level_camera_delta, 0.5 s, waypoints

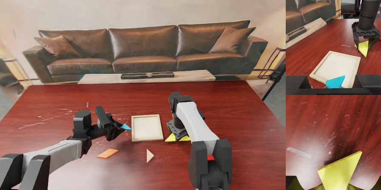R 145 674 424, 23 96 13, 42 2 -91, 47. L -108 610 430, 81 25 53, 52 12 -85, 23. Camera 702, -1 68 73, 100 1 0

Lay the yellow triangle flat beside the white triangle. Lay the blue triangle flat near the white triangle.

R500497502501500500489 L655487371503503490488
